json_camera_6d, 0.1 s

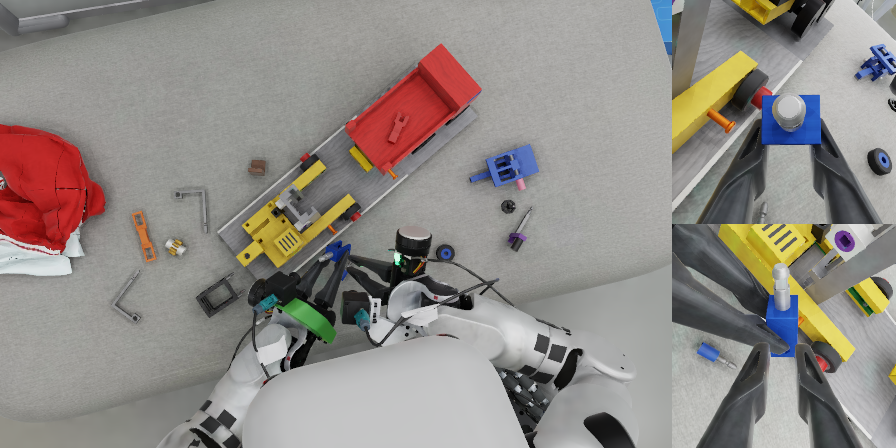R 23 54 911, -65 -32 69, 9 -93 -36, 13. L -1 43 954, 49 -83 26, 81 33 -49, 19. Camera 1023, 1 -9 -100
{"right": {"position": [0.023, 0.054, 0.911], "rotation": [-0.754, 0.172, -0.634, 0.087, -0.930, -0.357], "gripper": 0.013}, "left": {"position": [-0.001, 0.043, 0.954], "rotation": [-0.320, -0.449, -0.834, 0.810, 0.327, -0.487], "gripper": 0.019}}

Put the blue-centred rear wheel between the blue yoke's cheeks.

{"right": {"position": [0.060, 0.050, 0.908], "rotation": [-0.739, 0.127, -0.661, 0.079, -0.959, -0.273], "gripper": 0.013}, "left": {"position": [-0.001, 0.043, 0.953], "rotation": [-0.319, -0.448, -0.835, 0.810, 0.328, -0.485], "gripper": 0.000}}
